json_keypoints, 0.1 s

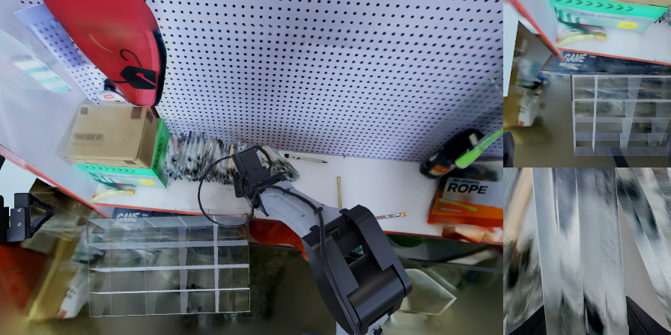R 445 -38 23, 56 12 -82, 14 -99 -5, 43. L 266 358 297, 45 -1 -89, 0 -100 1, 98. Camera 108 -30 706, 48 -2 -88, -5 -100 0
{"right": {"points": [378.2, -53.1, 121.9, 440.3, -6.8, 24.9, 449.4, -69.5, 21.6]}, "left": {"points": [212.5, 359.5, 404.6, 266.3, 299.2, 298.1, 265.8, 417.4, 296.4]}}

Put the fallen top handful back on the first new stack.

{"right": {"points": [372.4, -40.4, 177.4, 437.0, -22.2, 77.4, 438.6, -42.1, 76.8]}, "left": {"points": [212.3, 359.4, 404.6, 266.2, 299.0, 298.1, 265.8, 417.2, 296.5]}}
